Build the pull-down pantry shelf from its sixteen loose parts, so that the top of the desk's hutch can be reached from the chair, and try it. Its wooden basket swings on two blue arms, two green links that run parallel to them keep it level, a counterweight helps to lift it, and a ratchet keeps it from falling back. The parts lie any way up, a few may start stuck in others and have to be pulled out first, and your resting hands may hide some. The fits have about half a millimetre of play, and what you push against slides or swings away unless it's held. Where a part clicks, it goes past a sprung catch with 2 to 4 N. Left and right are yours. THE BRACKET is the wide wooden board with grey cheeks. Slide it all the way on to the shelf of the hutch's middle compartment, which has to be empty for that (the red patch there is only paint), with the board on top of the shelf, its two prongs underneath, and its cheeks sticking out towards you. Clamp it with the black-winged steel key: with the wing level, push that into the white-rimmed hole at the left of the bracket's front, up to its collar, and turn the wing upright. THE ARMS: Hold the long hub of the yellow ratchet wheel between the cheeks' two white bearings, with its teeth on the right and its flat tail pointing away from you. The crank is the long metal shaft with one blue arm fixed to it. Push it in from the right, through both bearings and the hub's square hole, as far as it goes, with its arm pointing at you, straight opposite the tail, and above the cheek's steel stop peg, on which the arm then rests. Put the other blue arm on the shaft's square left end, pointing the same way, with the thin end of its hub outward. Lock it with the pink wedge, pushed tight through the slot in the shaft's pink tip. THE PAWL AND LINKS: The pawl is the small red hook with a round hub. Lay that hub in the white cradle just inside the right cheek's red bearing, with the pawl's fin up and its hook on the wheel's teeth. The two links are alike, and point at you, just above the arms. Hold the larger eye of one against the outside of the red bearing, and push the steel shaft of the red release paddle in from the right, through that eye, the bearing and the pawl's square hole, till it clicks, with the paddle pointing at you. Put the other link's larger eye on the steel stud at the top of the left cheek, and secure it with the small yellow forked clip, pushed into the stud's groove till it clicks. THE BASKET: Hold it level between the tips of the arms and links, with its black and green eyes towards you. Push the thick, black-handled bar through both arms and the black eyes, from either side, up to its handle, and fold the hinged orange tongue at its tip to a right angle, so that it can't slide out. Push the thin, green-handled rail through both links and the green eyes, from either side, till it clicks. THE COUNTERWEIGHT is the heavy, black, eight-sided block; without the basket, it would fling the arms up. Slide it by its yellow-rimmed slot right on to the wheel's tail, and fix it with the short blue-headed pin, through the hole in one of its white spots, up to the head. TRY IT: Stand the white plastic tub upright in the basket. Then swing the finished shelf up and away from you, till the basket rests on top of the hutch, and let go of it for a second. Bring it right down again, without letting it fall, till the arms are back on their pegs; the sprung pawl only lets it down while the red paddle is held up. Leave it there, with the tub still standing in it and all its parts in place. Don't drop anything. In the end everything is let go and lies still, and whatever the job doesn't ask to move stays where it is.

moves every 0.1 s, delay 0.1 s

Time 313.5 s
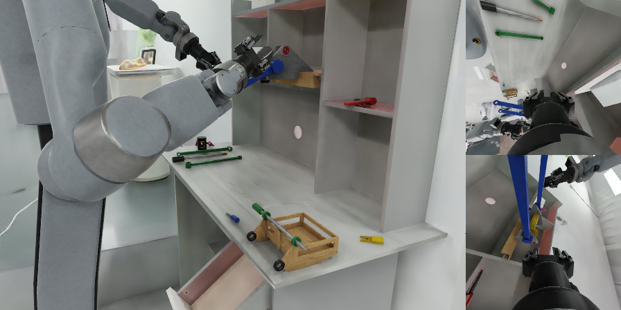C516 R525496499546463581440420497045e463530351 L498525567571559462564467569018e364437580

L484529518496491501500
L491516510498495501500
L491514511498495500500
L488520517497493499500
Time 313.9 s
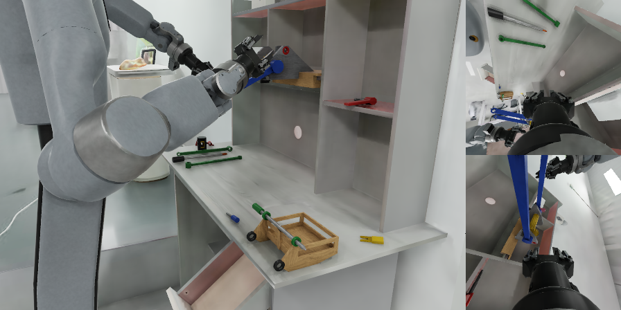C516 R525496499546463581440420497045e463530351 L493533572574558466558470576018e361439580

L483529520496491501500
L490516512498494501500
L491514512499495500500
L488519516498494500500
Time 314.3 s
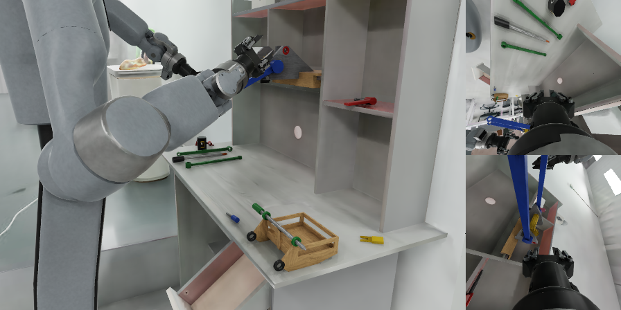C516 R525496499546463581440420497045e463530351 L488541579577557471551473582018e360441580

L482528519496492501500
L489517513498495500500
L488517513498495501500
L486520517498493500500
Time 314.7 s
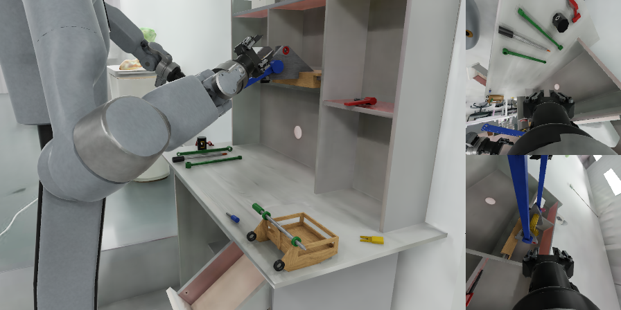C516 R525496499546463581440420497045e463530351 L483549585579556476543477587018e360444581

L481528520497492501500
L488517512498495501500
L489515514498495500500
L487519517497493500500e494515501
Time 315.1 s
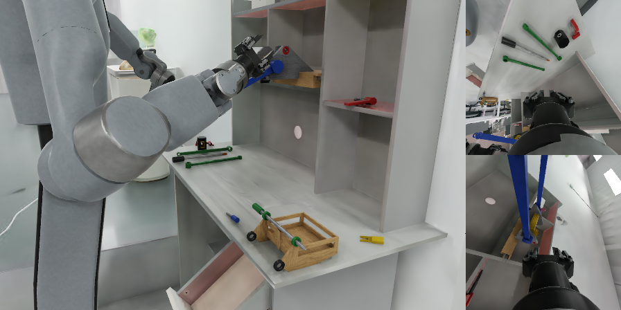C516 R525496499546463581440420497045e463530351 L478556592581555481535480591018e359447581

L480528521497491501500
L490515514499495500500
L490515515498495500500
L487520519497492500500
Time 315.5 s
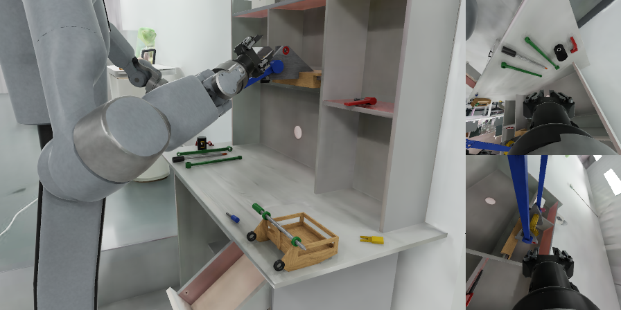C516 R525496499546463581440420497045e463530351 L472564598582556487527483595018e358452582

L480527521497491501500
L488516513498495501500
L489515516498494501500
L487518521497491500500
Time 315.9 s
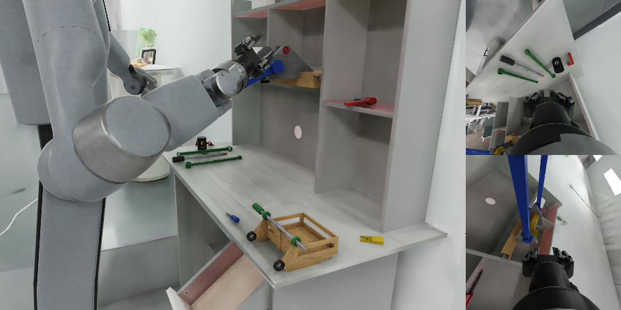C516 R525496499546463581440420497045e463530351 L467572606583556494516487598018e356458582

L482525523496490501500
L489516514498494501500
L490514516498494500500
L488518522497491500500
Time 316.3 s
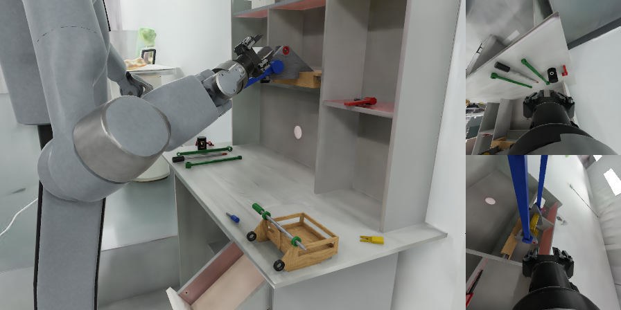C516 R525496499546463581440420497045e463530351 L462579613583556501505492600018e355463582

L484524526496489501500
L486522526496489501500
L488518523497490501500
L492513520497491500500
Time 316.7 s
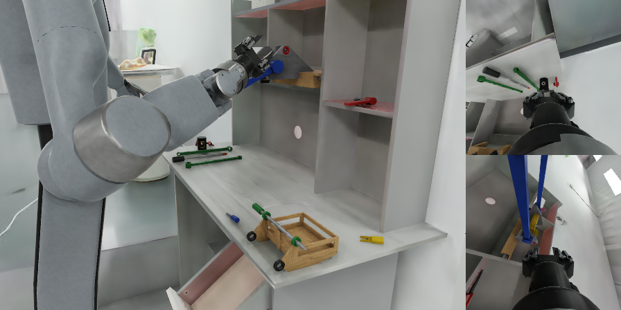C516 R525496499546463581440420497045e463530351 L456588622582557509491497600018e354470581

L495510517498493500500
L499509512498496500500
L504507509499497500500
L505506508499497500500
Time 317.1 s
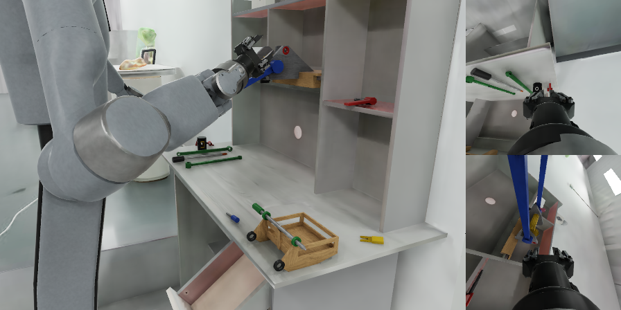C516 R525496499546463581440420497045e463530351 L454592628580558514483500598018e353475580

L504505506
L503505506500498500500
L503505506
L504504505499498499500
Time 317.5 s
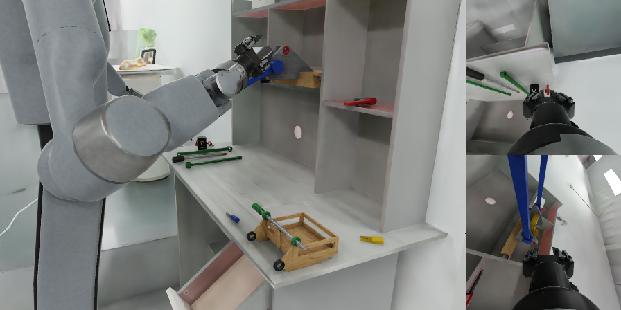C516 R525496499546463581440420497045e463530351 L456595630580558516479501598018e353479579

L503504505
L501502503
hold
hold
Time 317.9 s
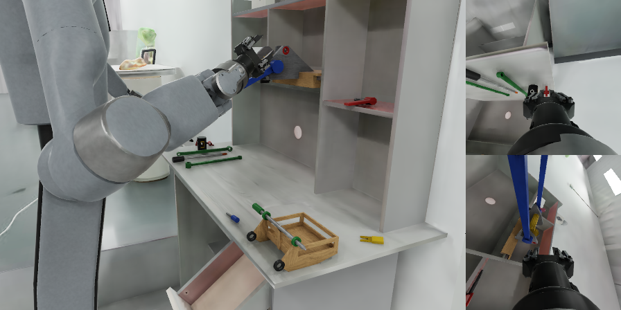C516 R525496499546463581440420497045e463530351 L456596632580558517478502598018e353482579

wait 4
L508503502
L515506503501500500500
L513504503
L509504504
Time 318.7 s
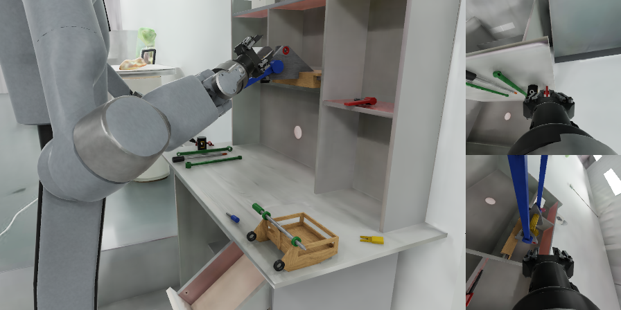C516 R525496499546463581440420497045e463530351 L461598632580557517478501598018e354486578

L508505504
L508505502
L505503502
L504502502
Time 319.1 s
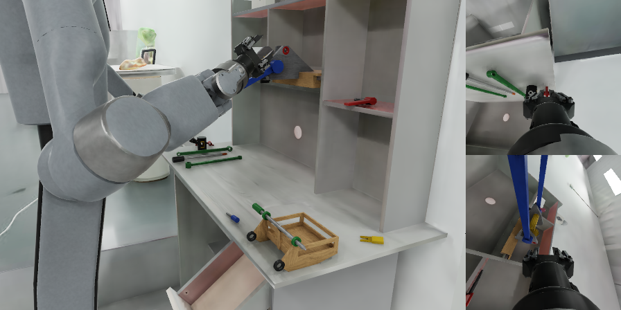C516 R525496499546463581440420497045e463530351 L463600633580557517478501598018e355489578

L505503502
L506504501
L506504502
L504503501
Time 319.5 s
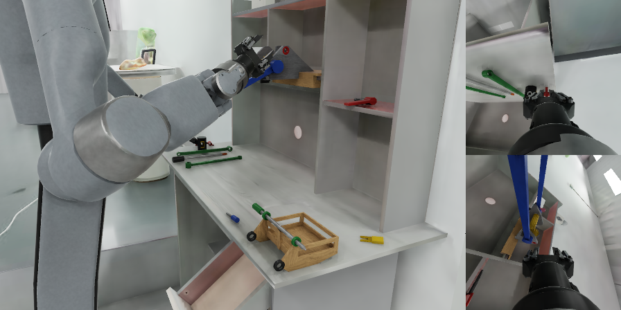C516 R525496499546463581440420497045e463530351 L465601634580557517478501598018e356492577

L502502501500499500482
L500501500500499500482
L500501499500500500491
L500501499500500500494
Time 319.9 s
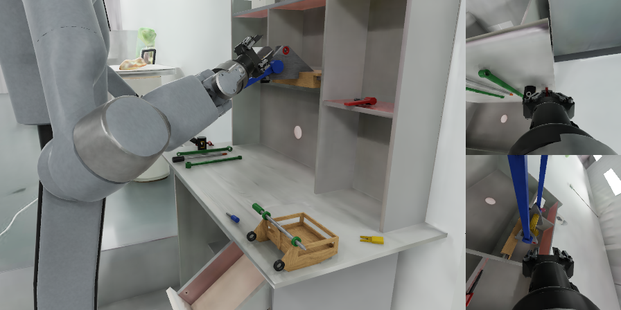C516 R525496499546463581440420497045e463530351 L466601634580557518477501597008e356492577

L500501499500500500494
L500500499500500500494
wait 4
R503496500498499492500 L500488500
R506493501497498484500 L500475500
R511493500496499482500 L502468499
R512494500496499482500 L502469495499501500494
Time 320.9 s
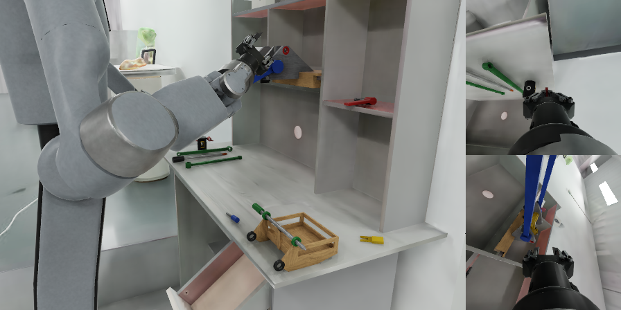C516 R526493499537458583427432498045e467528352 L466593635580557519477500597008e355484579

R511493501496498482500 L502470487495500497494
R512494501496499483500 L503468483492500495494
R509497500497500490500 L502482484494501497494
R508497500498499490500 L502483484493500495494
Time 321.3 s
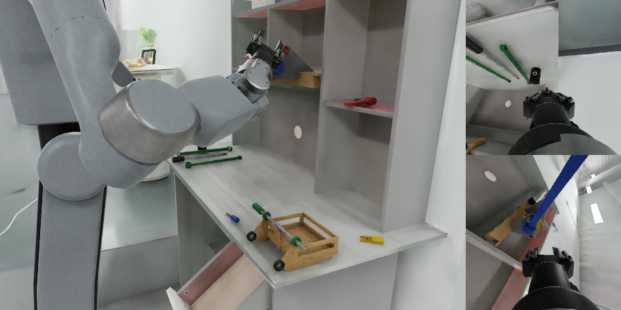C516 R530491500526455585414449499045e472526352 L466581631582555515477508597008e354472581

R506495501497498486500 L503477478488499493494
R509497500497500489500 L502481481491500495494
R506499500499500496500 L503480480491500494494
R502500500 L502479475487499492494
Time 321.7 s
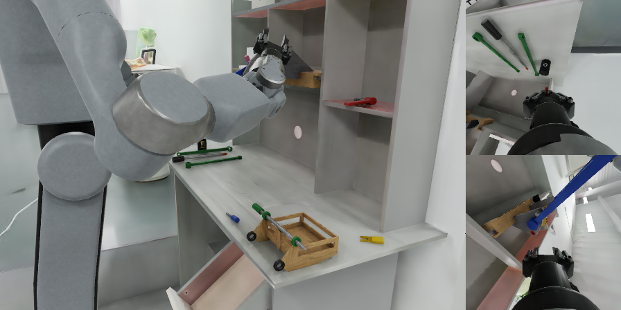C516 R531489500518454587408461498045e475524353 L467573625587549510476523594008e355465582

L503483481490499494494
L503483480490499495494
L504477476487499493494
L503483481491500494494
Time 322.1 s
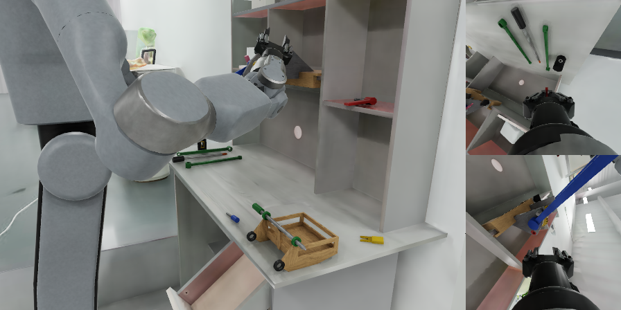C516 R532489500518454587408461498045e476524353 L469562616592539504478544587008e356458582

L503484480491500494493
L505478477487499492493
L504483482491499494493
L504482482490499495493
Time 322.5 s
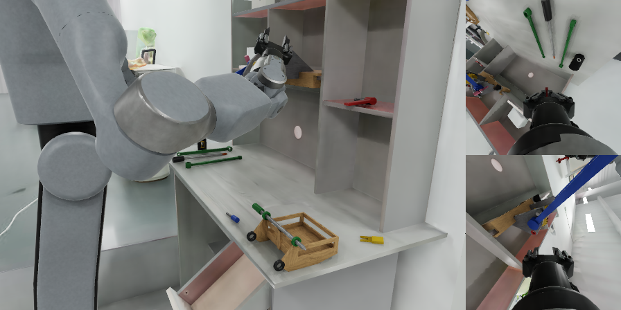C516 R532489500518454587408462498045e476524353 L470556610595531501481556580008e357454582

L506475478487499493493
L506481482491500494493
L505483481490499494493
L506476479486498492493
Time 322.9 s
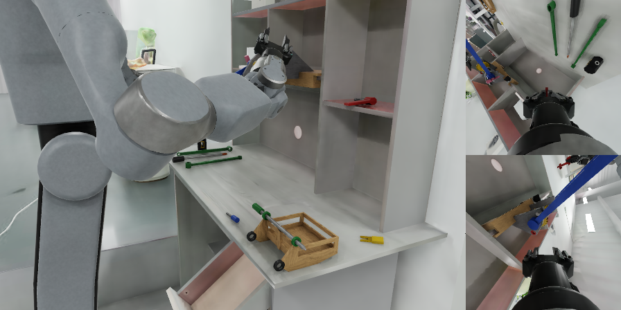C516 R532489500518454587408461498045e476524353 L472548603597523499485569571008e358451582

L505482481490500494493
L505483482490500495493
L506476480486499493493
L505481482491499494493
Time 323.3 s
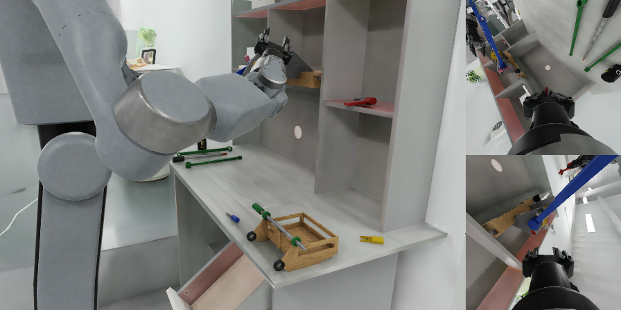C516 R532489500518454587408461498045e476524353 L474539596599513498491581557008e358449581

L505482482490499494493
L507476479486499492493
L506482483490500495493
L506482483490499495493
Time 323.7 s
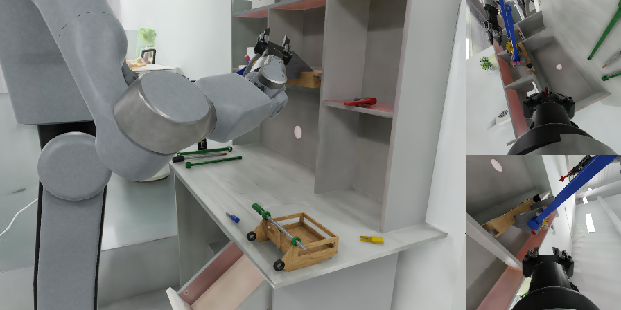C516 R532489500518454587408461498045e476524353 L477531588600503498498591542008e357448581

L508475481486498492493
L506482482490500494493
L506483483490500495493e503498501
L508476481486499493493
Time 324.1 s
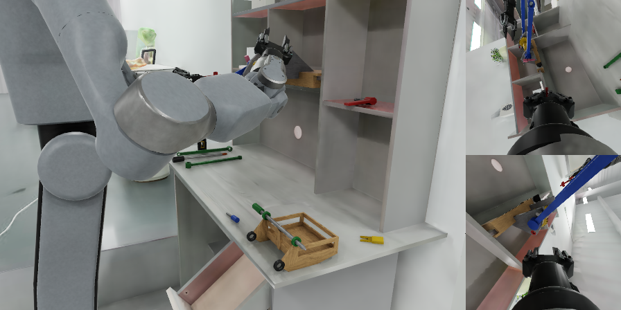C516 R532489500518454587408461498045e476524353 L479524583600495501504596529008e357448581

L506482482490500495493
L506482482489500495493
L509475480485499492493
L507482483490500494493
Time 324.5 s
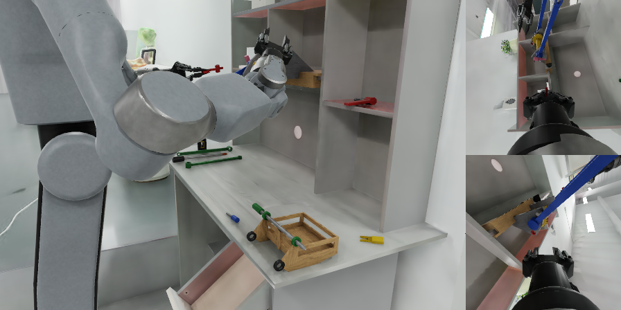C516 R532489500518454587408461498045e476524353 L482514576599486505514599509008e357448581

L507483483489500495493
L510476481485498493493
L513471473483499491493
L513472474482500491493
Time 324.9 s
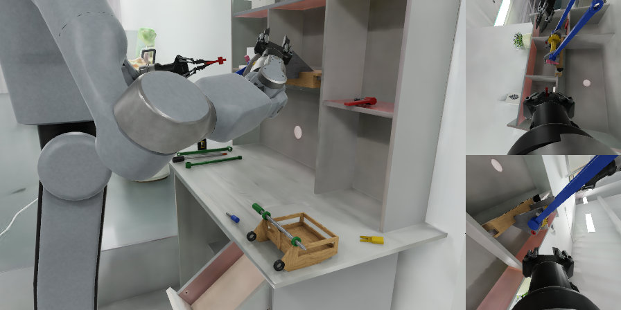C516 R532489500518454587408461498045e476524353 L485508570598480510521598494008e356452581

L513474475482500492493
L513475474482500492493
L514476474482500492493
L514477474483500493493
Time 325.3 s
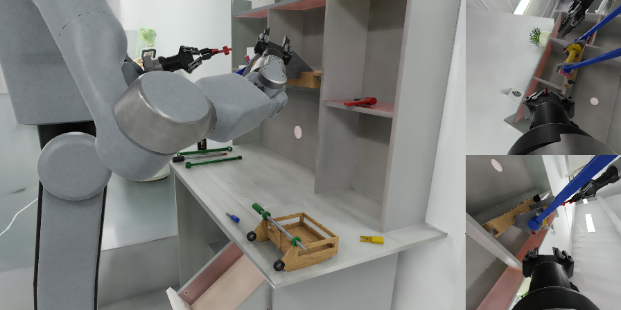C516 R532489500518454587408461498045e476524353 L491499560595473517531590469008e355464581

L515477474483500493493
L516478474482501492493
L516479474482501492493
L516481474482501493493
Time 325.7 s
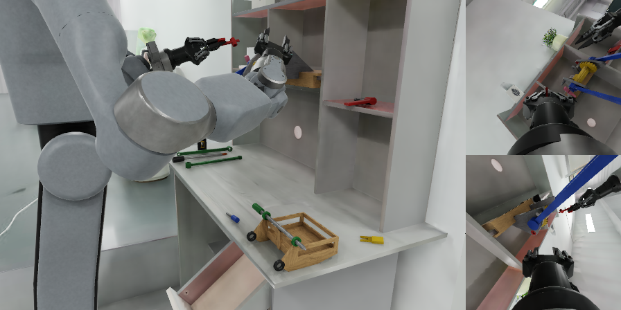C516 R532489500518454587408461498045e476524353 L498491548591469526540573445008e357488578

L517482473482501493493
L518484473482501493493e523569471
L519487473481502494493e527566466
L520487474482502494493
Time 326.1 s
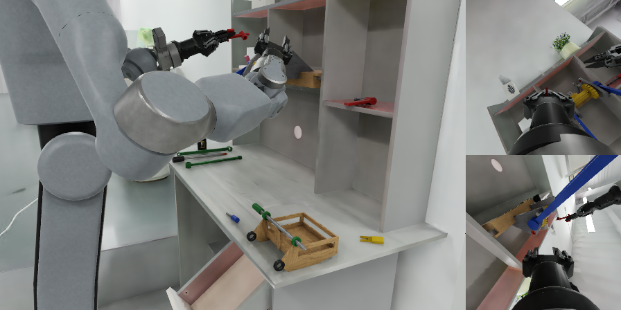C516 R532489500518454587408461498045e476524353 L506486537589469533545552427008e367514568

L521488473482502494493
L522492473482503495493
L513495485490502496493
L513496485491501496493
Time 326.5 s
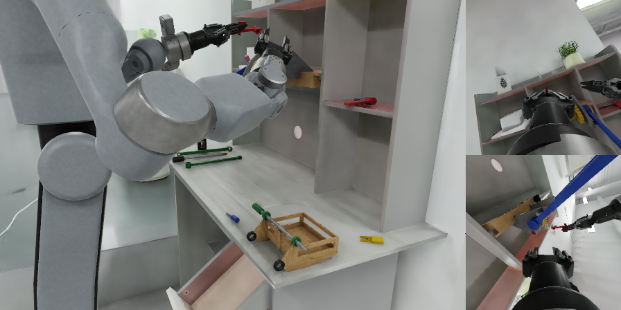C516 R532489500518454587408461498045e476524353 L513482527588470536545532417008e379532555

L519497478486502496493
L514498482489502497493
L515500485490502497493
L519501481488503496493
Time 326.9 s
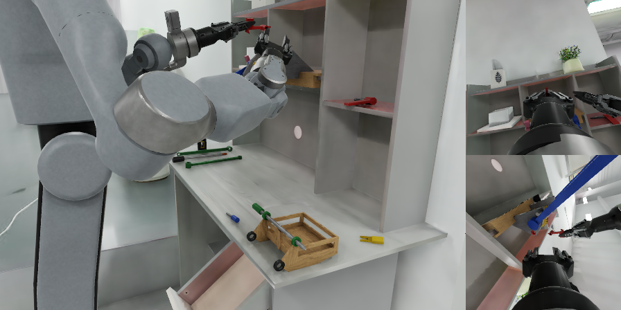C516 R532489500518454587408461498045e476524353 L519481520588472538544516412008e389539545

L516501484490502497493
L513506490493501499493
L513508492494501498493
L512510493495501498493
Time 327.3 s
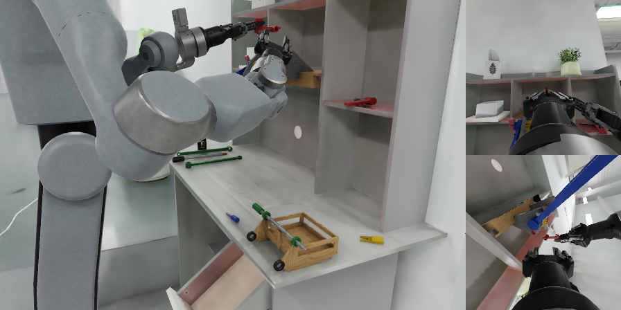C516 R532489500518454587408461498045e476524353 L526483513588473539541501409008e395544536

L507507497
L504506500
L504507501
L504508500
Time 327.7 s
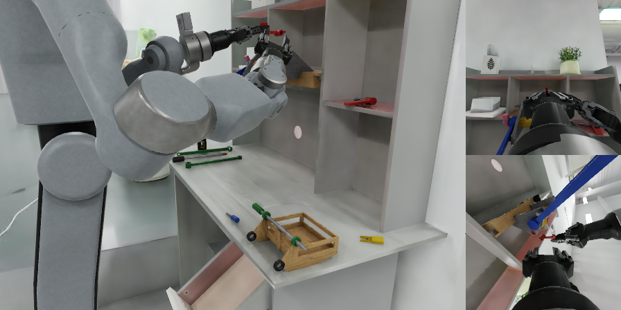C516 R532489500518454587408461498045e476524353 L528485513588474540541499409008e396544534

L503507500
L502506500
L502507501
L503507500
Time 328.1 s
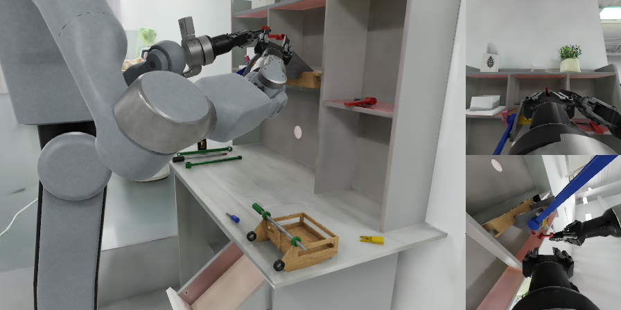C516 R532489500518454587408461498045e476524353 L529488513588474540541499409008e396544534

L502505500
L501502500
hold
hold
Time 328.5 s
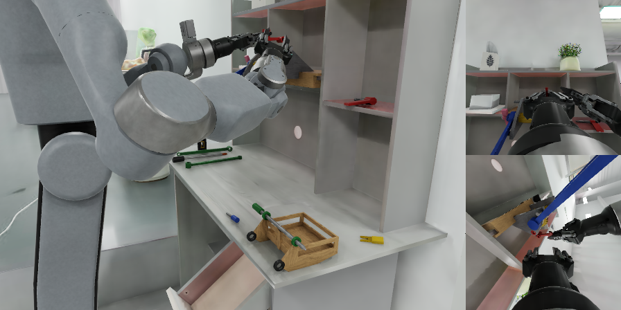C516 R532489500518454587408461498045e476524353 L529489513588474540541499409008e395544535

hold
L499501500
L497502501501501498493
L498503501
L500505501
L500505499
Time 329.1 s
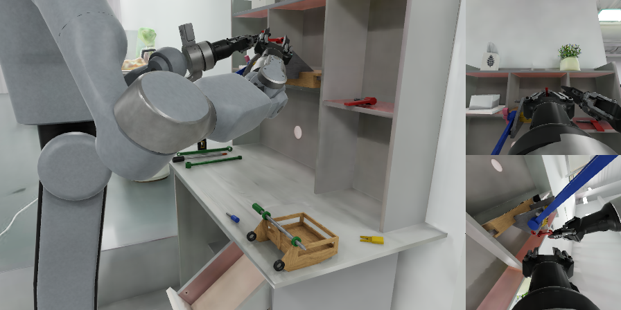C516 R532489500518454587408461498045e476524353 L529490513588472539540499408008e393544536

L501507500
L501506500
L501506500
L501507500
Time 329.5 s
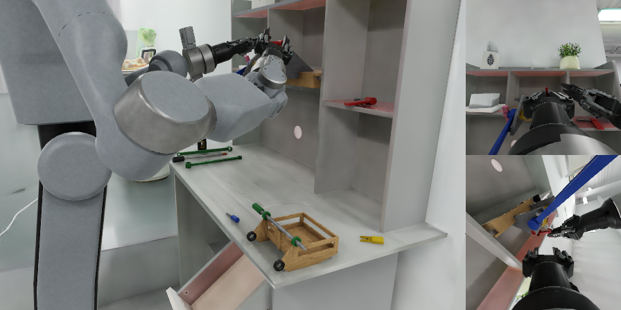C516 R532489500518454587408461498045e476524353 L529492513588472539540499408008e393544536

L501507500
L501506500
L500507500
L500506500
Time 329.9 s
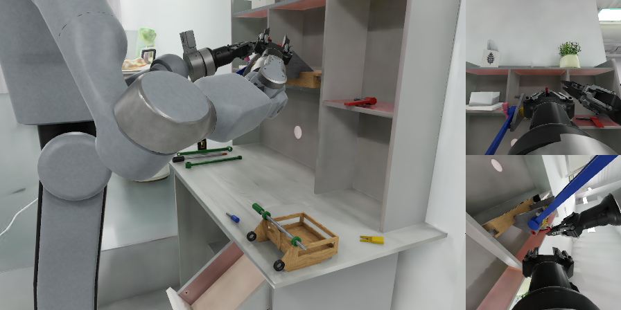C516 R532489500518454587408461498045e476524353 L529494513588472539540499408008e392544536

L501506500
L501507500
L501507500
L501504500
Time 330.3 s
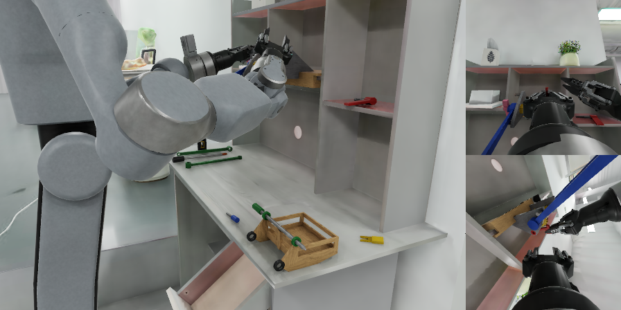C516 R532489500518454587408461498045e476524353 L530496513588471539540499408008e391544536

L500503500
L500503500
L500503500
L500502500
L500502500
L500502500
L500502500
L500502500
L500502500
L500502500500500501514
L500502500500500501510
L500500500500500500507
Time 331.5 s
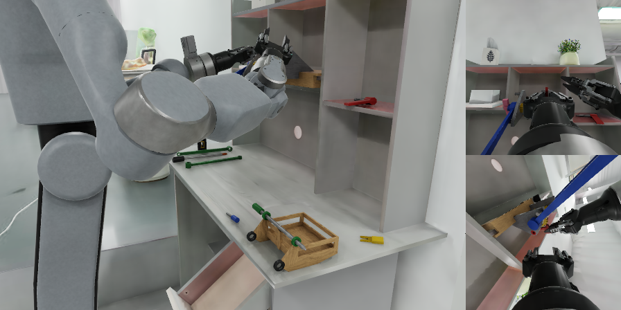C516 R532489500518454587408461498045e476524353 L530497514588472539540499408013e391544536

L500497500
L500497500
L500497500
L500497500
L500497500
L500498500
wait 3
R502498497495500506495 L489502495
R504496494491500513495 L477506490
R502489491490499513500 L472510490
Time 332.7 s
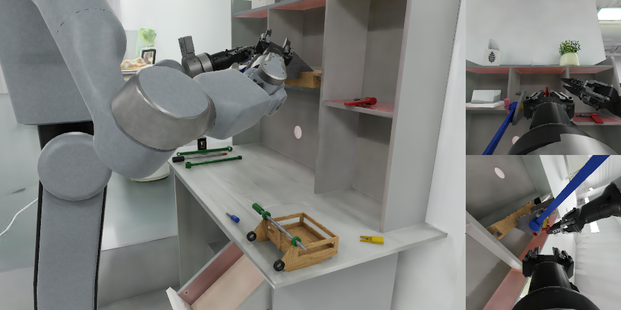C516 R533490499521460589411454501043e476521351 L527498512588472539540499409017e389544537

R501489492490498513500 L473508494501500500500
R504489492490499511500 L474504508506501502509
R504491493490499510500 L475503520509502503509e462480530
R503492494493499506500 L482498520507501502506e470484522
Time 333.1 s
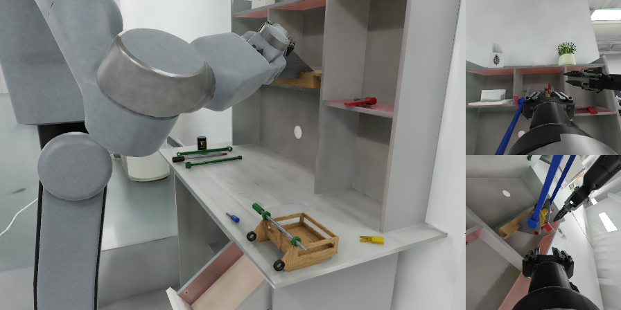C516 R535489496526480595422437508041e477513343 L516501513589471536539506408021e378540542

R502493495493499505500 L484499520507502503500
R504497495491499507500 L481499525511503504500
R504493494491500506500 L480499527512502504500
R505494493490500506500 L481501526511503504500e468456533
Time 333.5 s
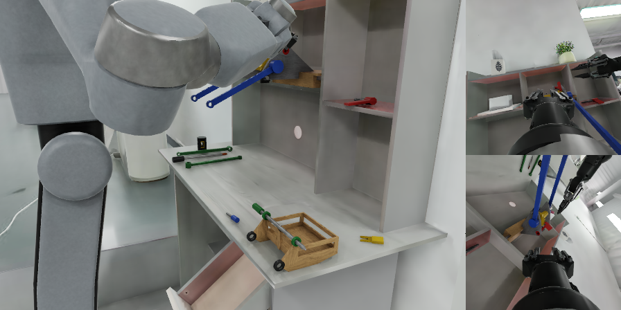C516 R537488494526495596430431515041e480506340 L508501523591471530536520409025e365528556

R503494493489498506500 L480504527512504505500e467446534
R505494494491499504500 L483504523511503504500
R506495494491500504500 L485507521511503504500
R504499494488499505500 L485513525512504506500
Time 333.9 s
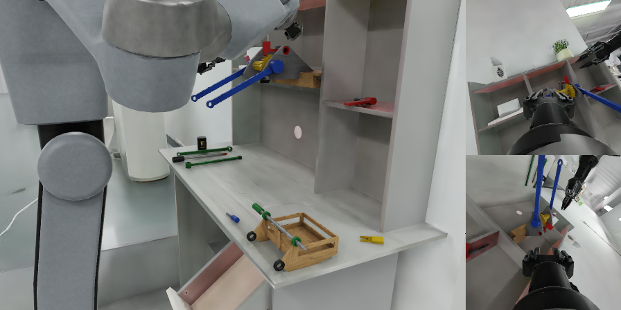C516 R538488492524512596436427525041e484501340 L501502533594472520530537412025e354507569

R505496495490499503500 L488513522511503506500
R504497495490499503500 L489515522511504505500
R502501494487499504500 L487519525512506506500
R503498496490499502500 L490517523511503506500
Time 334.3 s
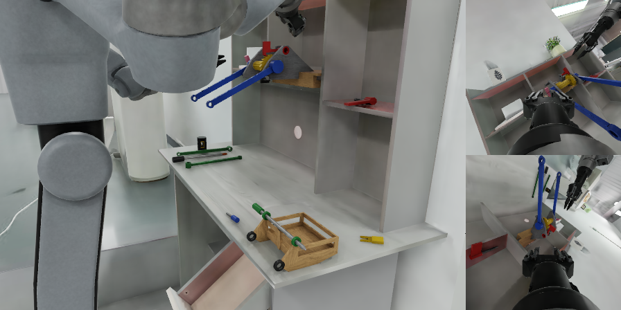C516 R539489489521531593441428537041e489496342 L495507542597477509520553418025e352482578

R503499497489499501500e516479507 L490517521511504506500
R501504495485499502500e520474510 L487520522513506507500
R502499496489499500500 L491517520510503506500
R501501497489499499500 L490517518510504506500
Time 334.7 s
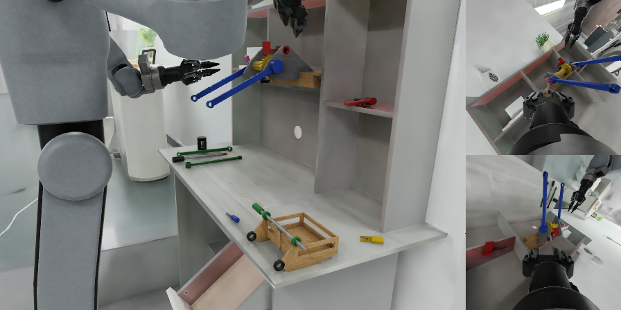C516 R539489487518548586442434548041e496488346 L491514551599485499510567427025e356460582

R499508495484499499500 L487519521513507507500
R500507496482500498500e520473517 L486522527516507509500
R500508497482501497500e519471518 L486522525516507509500e521461498
R502510496483502495500 L486521521515508509500e521466497
